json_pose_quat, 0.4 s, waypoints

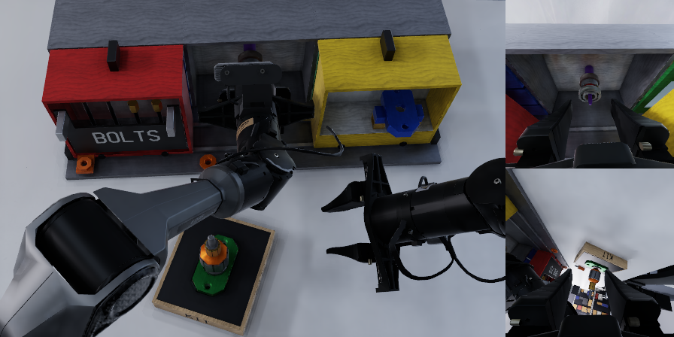R 257 -86 110, 13 67 -73, -97 -8 -25, 47. L 494 21 97, 91 6 -42, 6 -100 0, 55. Camera -9 17 755, 48 0 -88, 1 -100 0
{"right": {"position": [0.257, -0.086, 0.110], "rotation": [0.323, -0.714, 0.595, 0.179], "gripper": 0.047}, "left": {"position": [0.494, 0.021, 0.097], "rotation": [0.018, -0.843, -0.024, -0.538], "gripper": 0.055}}

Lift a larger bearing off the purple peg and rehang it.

{"right": {"gripper": 0.048}, "left": {"position": [0.517, 0.025, 0.087], "rotation": [0.018, -0.842, -0.024, -0.538]}}
